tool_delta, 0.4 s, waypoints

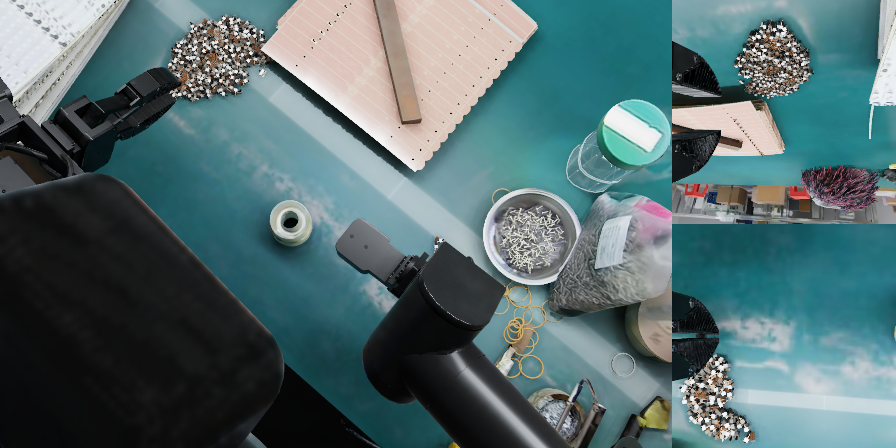R 107 1115 70, -1 100 -1, 62 2 79, 2. L -217 1013 346, 61 50 61, 35 -87 35, 30. Camera 1158, 0 99 17, 100 0 0

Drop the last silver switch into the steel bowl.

R459622477498499500498 L500500500500500500499
